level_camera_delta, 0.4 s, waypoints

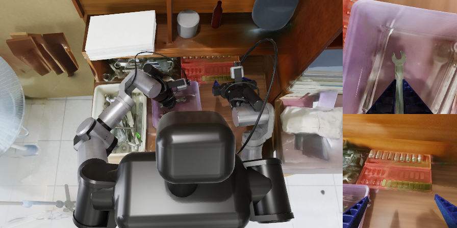R 220 1016 487, -14 60 79, 99 0 17, 103. L 2 1170 456, 46 88 10, 27 -3 -96, 12. Camera 1210, -1 95 32, 100 1 0

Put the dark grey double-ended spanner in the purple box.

L501514499500500500488
